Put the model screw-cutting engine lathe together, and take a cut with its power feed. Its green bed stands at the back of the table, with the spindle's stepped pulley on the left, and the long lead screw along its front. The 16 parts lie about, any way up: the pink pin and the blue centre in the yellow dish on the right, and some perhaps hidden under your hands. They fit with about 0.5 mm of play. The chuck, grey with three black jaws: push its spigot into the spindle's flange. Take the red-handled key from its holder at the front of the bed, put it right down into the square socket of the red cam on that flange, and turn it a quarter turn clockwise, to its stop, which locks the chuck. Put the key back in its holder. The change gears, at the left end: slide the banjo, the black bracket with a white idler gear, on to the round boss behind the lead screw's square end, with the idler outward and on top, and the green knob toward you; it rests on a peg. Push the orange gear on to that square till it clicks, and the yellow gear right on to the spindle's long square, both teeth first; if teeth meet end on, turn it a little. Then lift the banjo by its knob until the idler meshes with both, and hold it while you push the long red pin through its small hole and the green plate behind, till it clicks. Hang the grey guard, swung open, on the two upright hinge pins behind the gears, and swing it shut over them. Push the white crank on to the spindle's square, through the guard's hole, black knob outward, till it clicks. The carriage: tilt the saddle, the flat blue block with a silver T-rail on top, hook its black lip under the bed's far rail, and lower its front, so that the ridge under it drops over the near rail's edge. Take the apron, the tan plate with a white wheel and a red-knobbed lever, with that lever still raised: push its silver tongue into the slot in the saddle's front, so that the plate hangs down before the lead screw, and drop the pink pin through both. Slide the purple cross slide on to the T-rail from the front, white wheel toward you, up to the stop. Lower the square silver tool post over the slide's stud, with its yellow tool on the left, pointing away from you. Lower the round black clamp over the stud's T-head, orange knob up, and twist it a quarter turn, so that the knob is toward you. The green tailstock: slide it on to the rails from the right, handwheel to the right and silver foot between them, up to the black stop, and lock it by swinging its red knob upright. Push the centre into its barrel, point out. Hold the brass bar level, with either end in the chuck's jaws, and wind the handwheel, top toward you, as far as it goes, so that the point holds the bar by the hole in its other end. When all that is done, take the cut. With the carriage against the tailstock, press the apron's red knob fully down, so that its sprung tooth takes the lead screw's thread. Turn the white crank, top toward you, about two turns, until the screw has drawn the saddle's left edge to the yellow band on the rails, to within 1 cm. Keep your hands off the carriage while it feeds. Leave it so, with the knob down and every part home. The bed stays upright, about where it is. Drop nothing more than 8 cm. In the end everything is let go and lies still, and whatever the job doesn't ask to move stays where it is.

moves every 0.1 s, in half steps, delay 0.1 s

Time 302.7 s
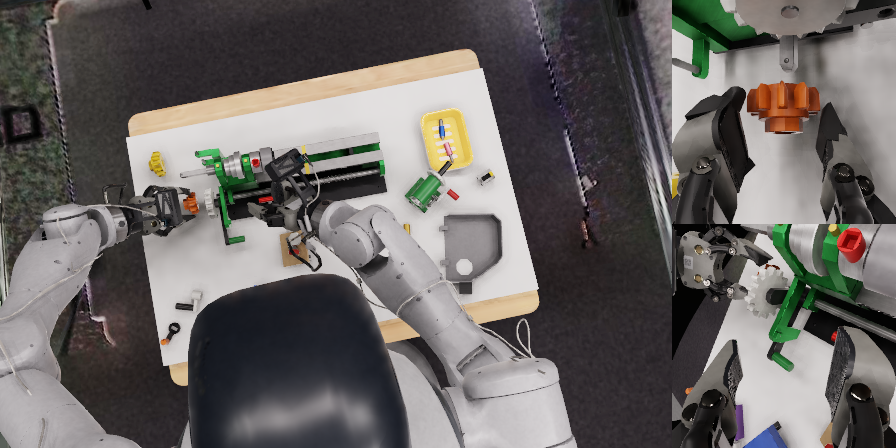C582 R463801307423553535563556554057e564770226 L427829311571561534517532407042e388733235

R487504507488510503500 L510510501
R487504507488510503500 L510512501502502500490
R492502505492506503500 L506508500
R498500504 L502506498
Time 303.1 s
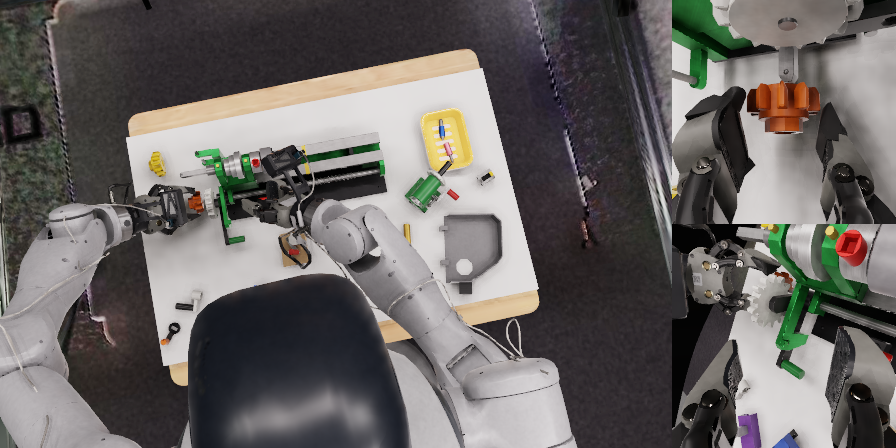C582 R461802308424555535565561546057e560770226 L429830311572561535517534407042e390734236

hold
hold
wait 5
L500498496498500500490
L502496496496502498490
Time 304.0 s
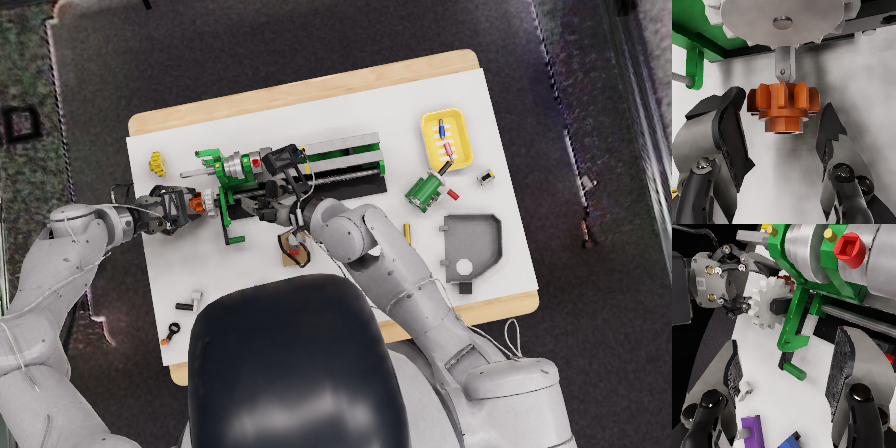C582 R461802309424555535565562545057e559770226 L429831311572561534516533407042e390734236

L504496498
L506496504
L508496503
L508496505
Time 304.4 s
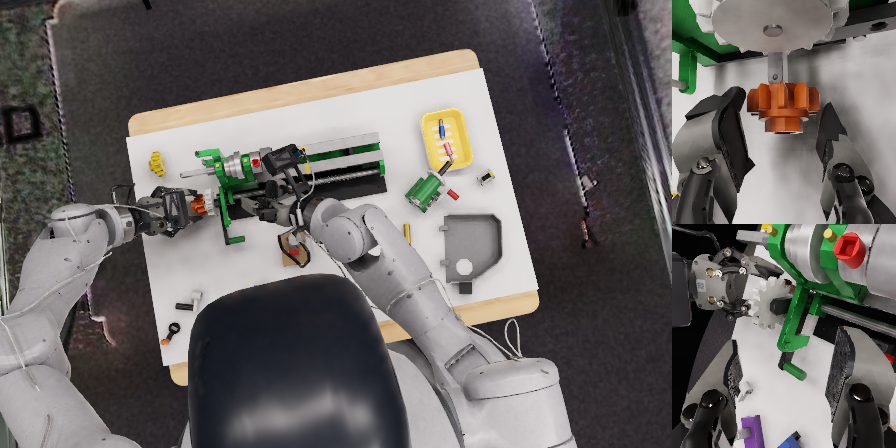C582 R461802309424555535565562545057e559770226 L430831310572561532516531406042e390734236

L508496505
L510496505
L514496505
L517496507
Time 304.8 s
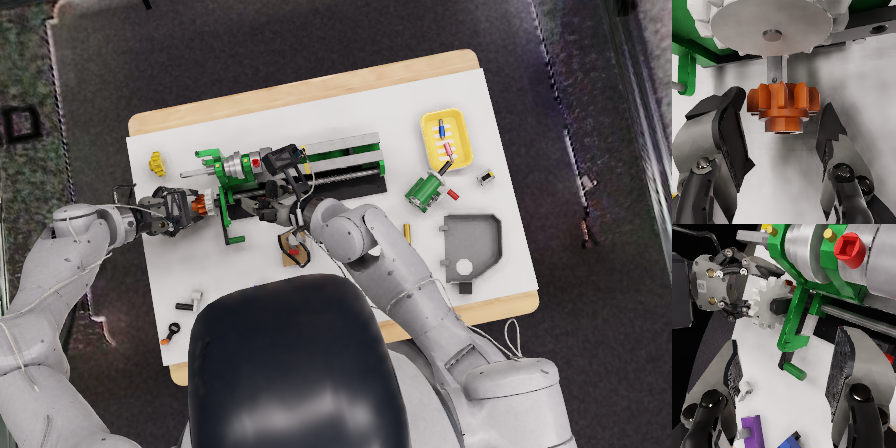C582 R461802309424555535565562545057e559770226 L430831310572561533516531406042e390734236

L500500500
L500500500500500500490
hold
hold
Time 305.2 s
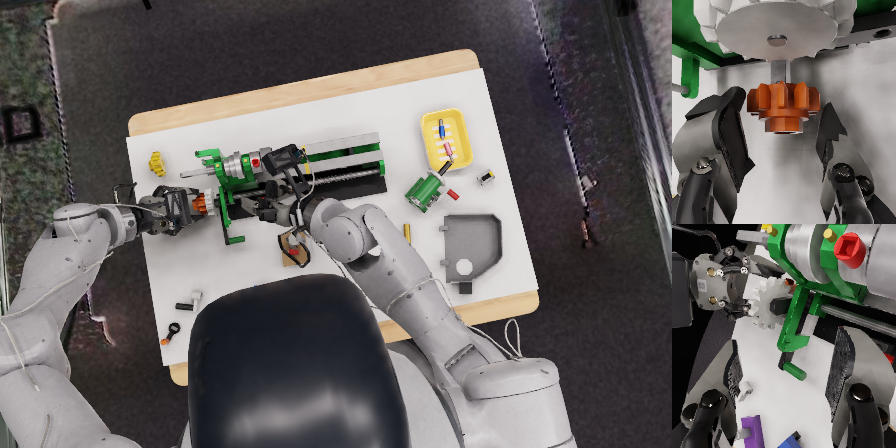C582 R461802309424555535565562545057e559770226 L431831311572561533516532407042e390734236

L500496500
L500492500500500498490
L500494502
L502496504
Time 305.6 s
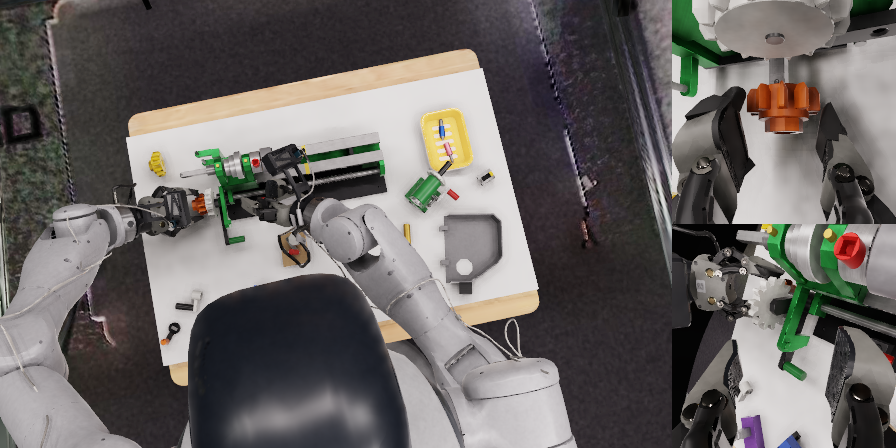C582 R461802309424555535565562545057e559770226 L430830310572561533516532406042e390734236

L502498504
L502498504
L502498504
L502496504
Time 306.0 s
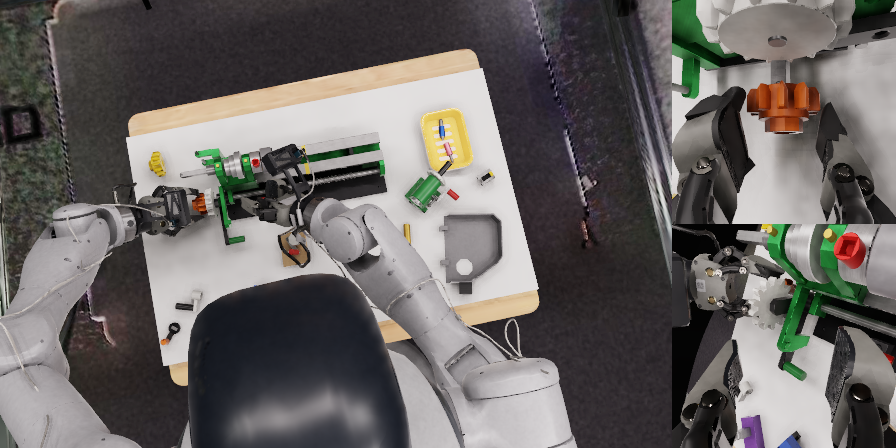C582 R461802309424555535565562545057e559770226 L431830311572561533516531406042e390734236

L502496504
L504494502
L504494502
L506496502
L506498502
L506498502
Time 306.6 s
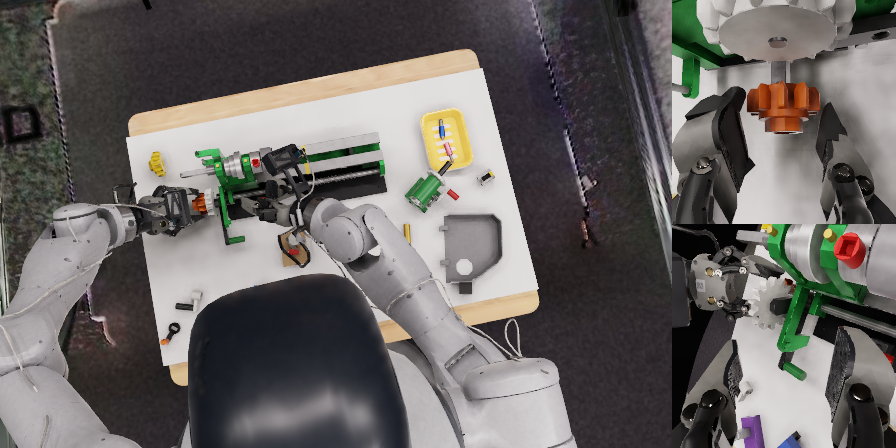C582 R461802309424555535565562545057e559770226 L431830311572561533516532406042e390734236

L506498504
L506498504
L506498502
L504496502
L504496502
L504496500
L504496500
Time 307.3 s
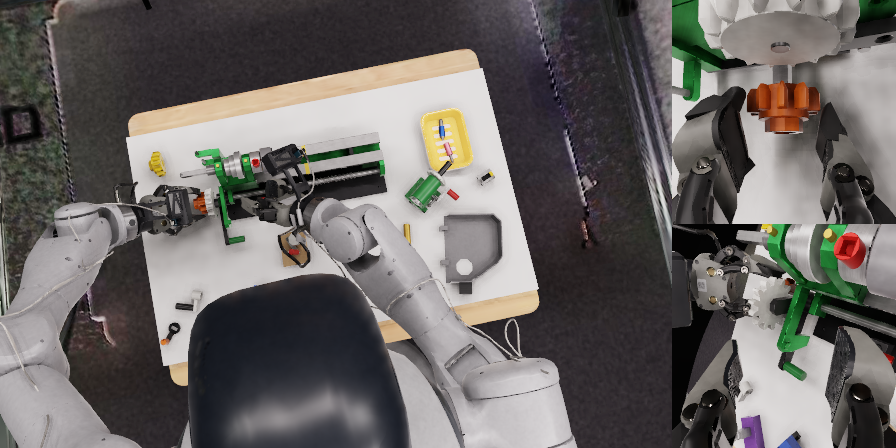C582 R461802309424555535565562545057e559770226 L431830311572561533516532407042e390734236

L504496502
L504496502
L504496502
L504496502
L504496502
L504496502
L504498500
L504498500
L504498500
L504498500
L504498500
L504498502
L504498502
L508498503
L510498503
L514498503
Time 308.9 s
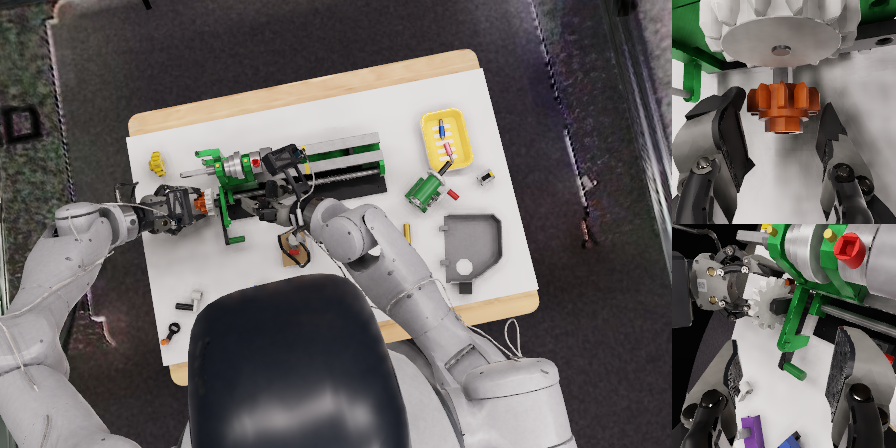C582 R461802309424555535565562545057e559770226 L432830311572561533516532406042e390734236

L514498505
L514498505
L512498503
L512498503
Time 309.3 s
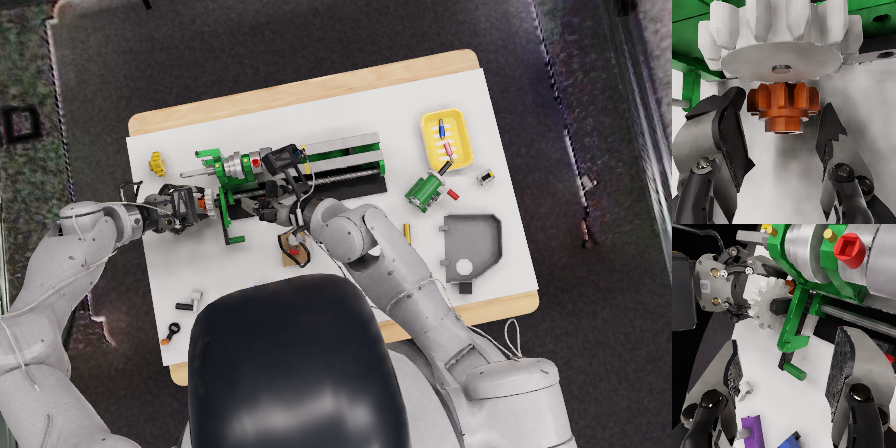C582 R461802309424555535565562545057e559770226 L434830312572561533516531406042e390734237

L514498503
L516498503
L518498503
L500500500
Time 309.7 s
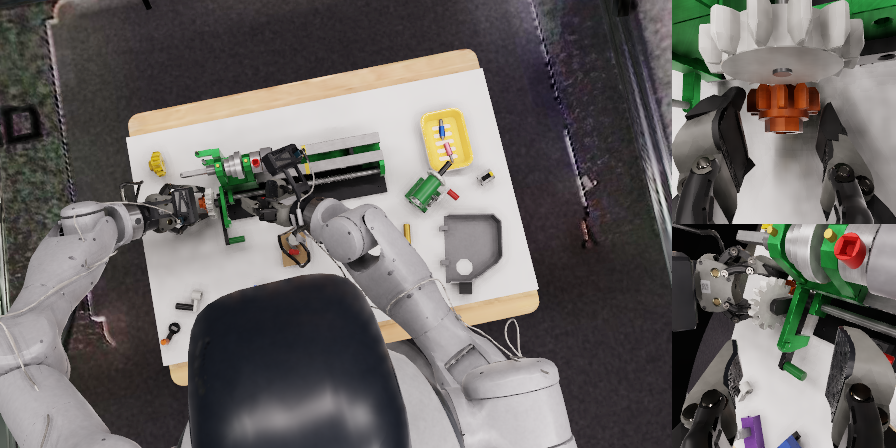C582 R461802309424555535565562545057e559770226 L434830312572561533517531406042e390734237

L500500500500500500490
hold
hold
hold
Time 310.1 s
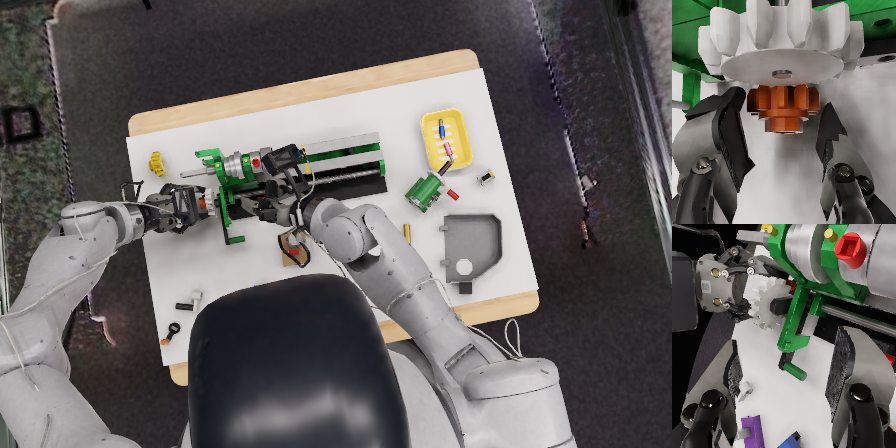C582 R461802309424555535565562545057e559770226 L434830312572561533516531406042e390734237

L504498500
L506498502500502498490
L508498503
L510498503
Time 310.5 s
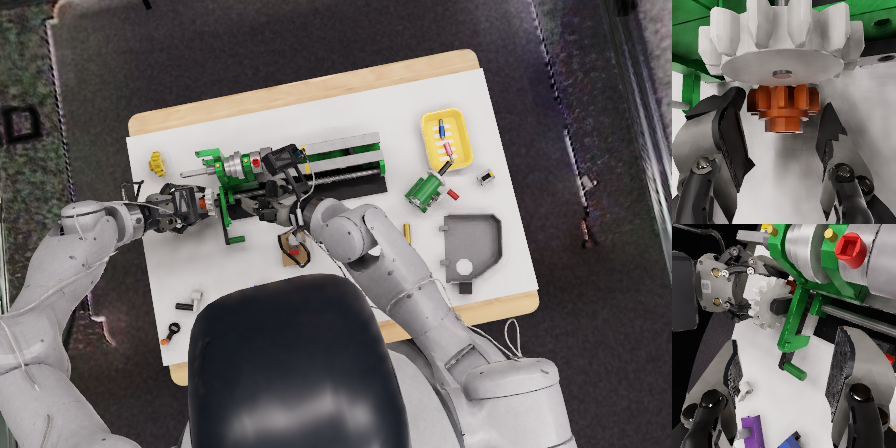C582 R461802309424555535565562545057e559770226 L434830312572561533516531406042e391734237

L512498503
L514498503
L514498503
L516498503
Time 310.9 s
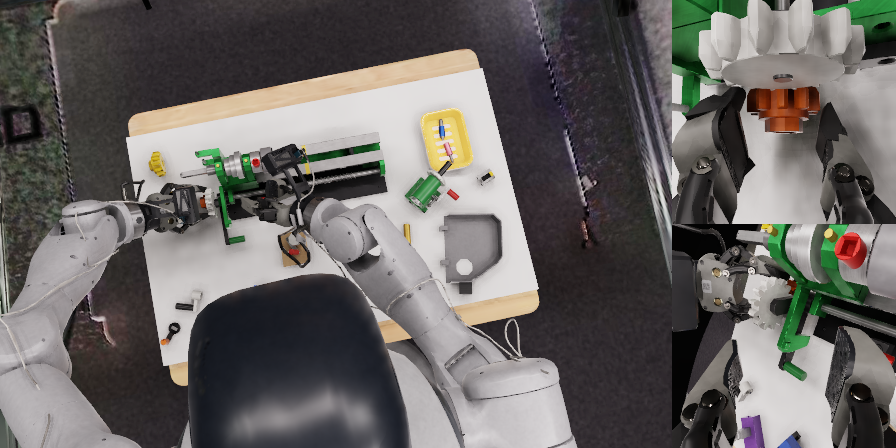C582 R461802309424555535565562545057e559770226 L435830312572561533516531406042e391734237

L516498503
L518498503
L516498503
L514496503
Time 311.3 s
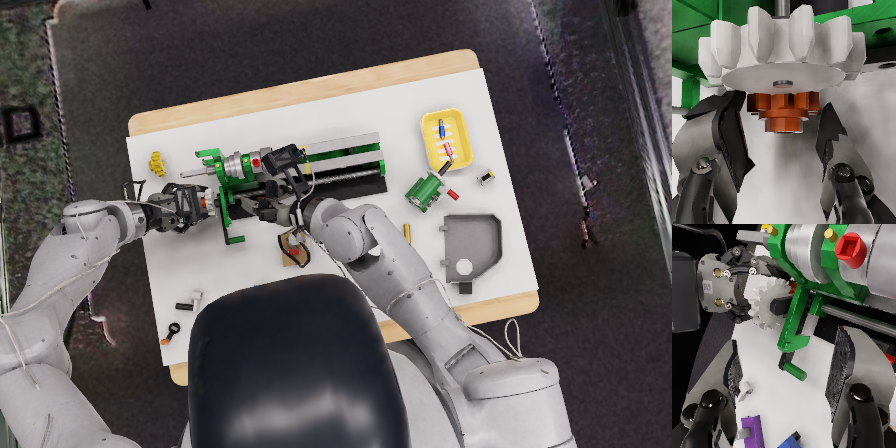C582 R461802309424555535565562545057e559770226 L435830312572561533516531406042e391734237

L514496503
L512498503
L510498501
L508498501
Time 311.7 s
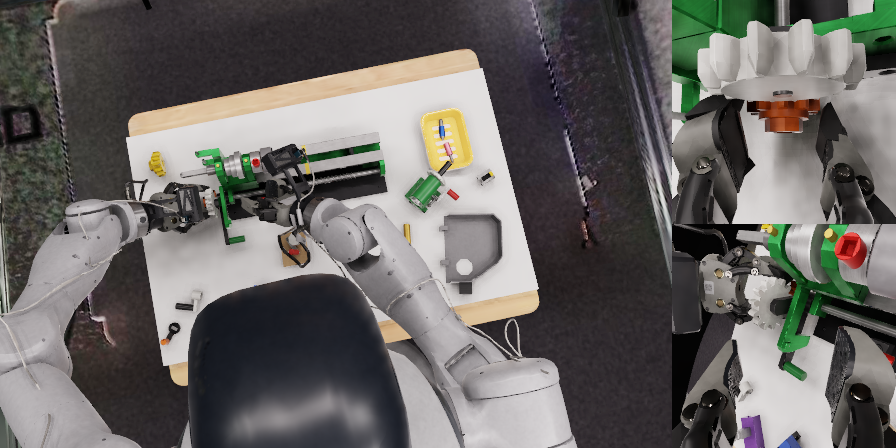C582 R461802309424555535565562545057e559770226 L436830312572561532516531406042e391734237

L506498500
L504496502
L504496502
L504498500500500498514
L504498500500500498508
L504498502502500498506
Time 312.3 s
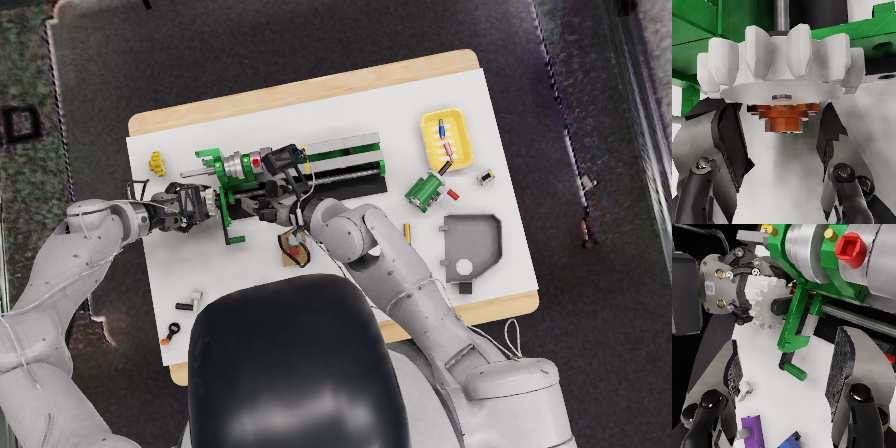C582 R461802309424555535565562545057e559770226 L437830312573561532516531406046e391734237

L494502502
L492504499
L492504499
L492504499
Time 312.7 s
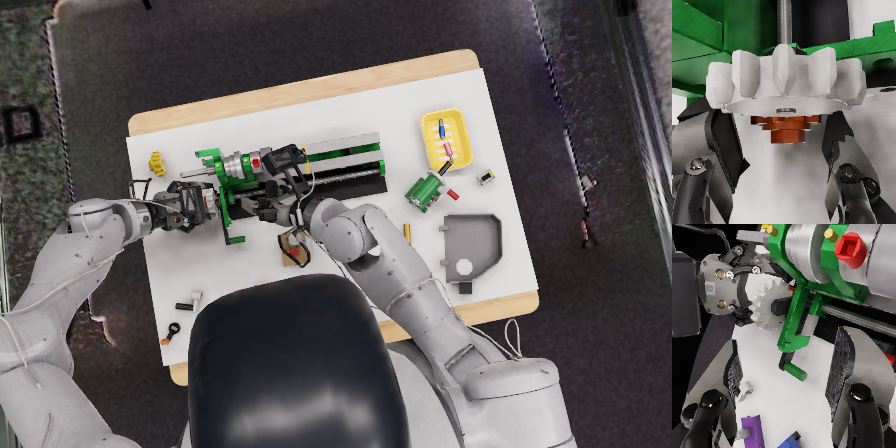C582 R461802309424555535565562545057e559770226 L438829313573559533516532407050e391734237

L492504499
L475490490
L457476483
L439474483496492504500
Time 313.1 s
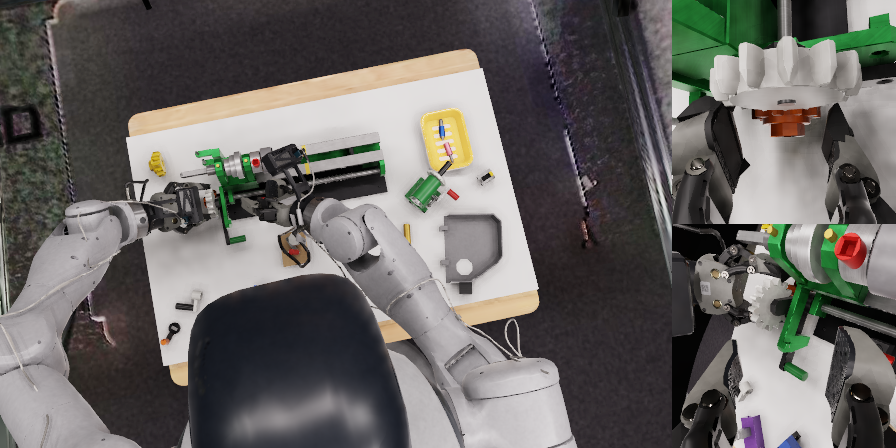C582 R461802309424555535565562545057e559770226 L436828311573560533516532407050e389733236

L431478490492484503500
L426484496488476501500
L424488502488470503500
L450494502492480503500
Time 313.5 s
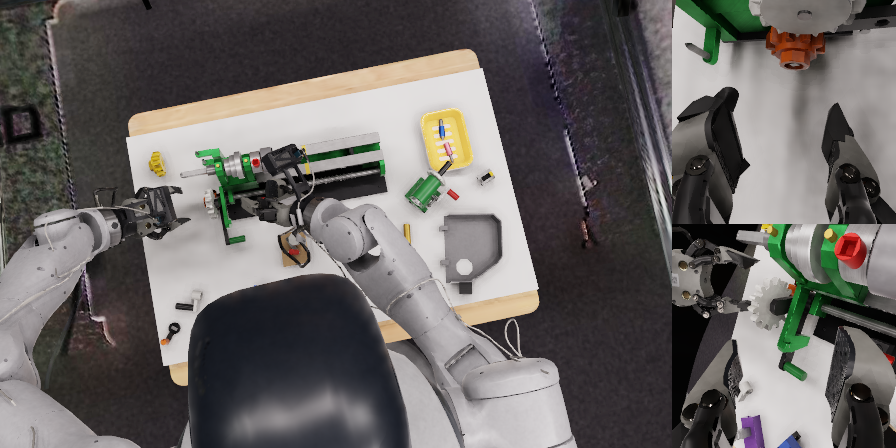C582 R461802309424555535565562545057e559770226 L422824310567563538528526408050e381728230

L456496500490480501500
L448496502486470501500
L440494503486466503500
L448494504486468503500
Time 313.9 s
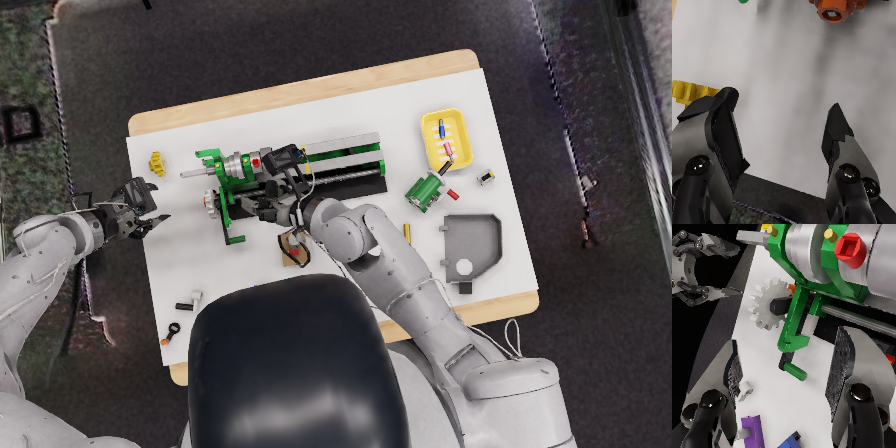C582 R461802309424555535565562545057e559770226 L411823310558568545546518413050e377725226

L457492507484468503500
L461492507484468503500
L469492508486468503500
L473492510486466503500e491498481
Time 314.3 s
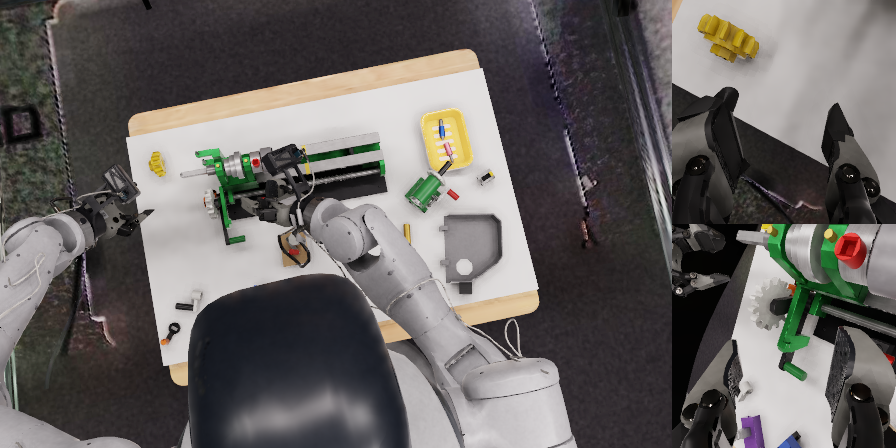C582 R461802309424555535565562545057e559770226 L402822312545574549565510425050e374722222

L479492510486468501500e495500484
L483492511486468501500
L483492511484466503500
L487492511484468501500
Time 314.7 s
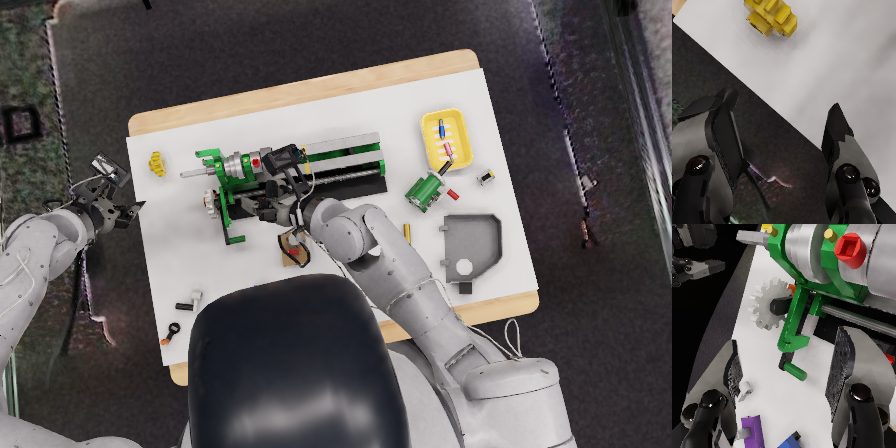C582 R461802309424555535565562545057e559770226 L398821314531581550582504443050e373722219

L489488515486468501500
L491488517486468503500
L499488518486468503500
L503488518486468501500
